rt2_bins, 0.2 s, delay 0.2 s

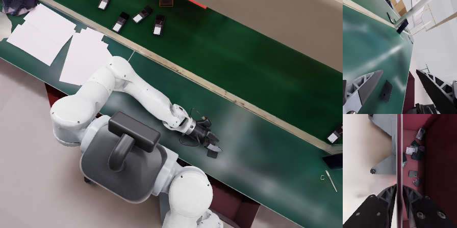R -98 -342 -75, 5 14 -99, 100 0 5, 11. L 200 -274 79, -1 -95 -30, -51 -25 82, 80. Camera 60 -103 1126, 15 9 -98, 49 -87 0

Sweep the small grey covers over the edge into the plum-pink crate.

0 128 128 128 128 128 128 255 125 126 112 127 128 128 0
